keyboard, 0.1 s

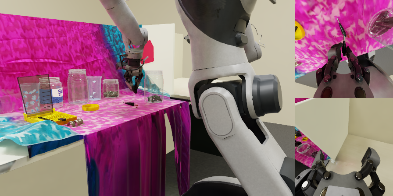R 237 -66 1646, -93 28 23, 25 3 97, 121. L -66 183 1209, -5 99 15, 87 -3 48, 11. Camera 274, 0 19 98, 100 0 0

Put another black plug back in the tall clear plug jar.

L> d3 r10 w3 i3 e2 j1 x11
